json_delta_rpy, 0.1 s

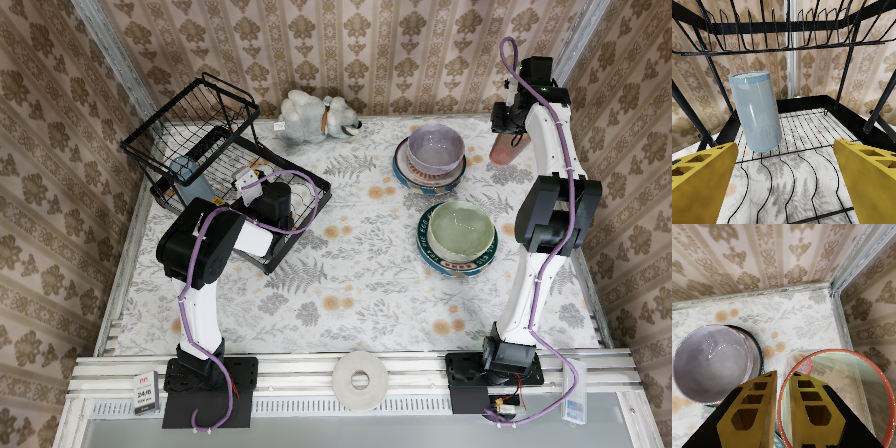R 547 -391 184, 55 -8 -83, -14 -99 0, 9. L 425 285 117, 66 74 -9, 74 -67 -4, 93. Camera -162 8 948, 50 2 -87, -1 -100 -3

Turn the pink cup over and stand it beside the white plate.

{"right": {"position": {"x": -0.6, "y": 1.1, "z": -8.9}, "rotation": {"roll": -0.1, "pitch": 1.5, "yaw": 0.4}, "grip": 0.00}, "left": {"position": {"x": 2.8, "y": 9.9, "z": -4.0}, "rotation": {"roll": 0.3, "pitch": -0.3, "yaw": 1.8}, "grip": 0.95}}
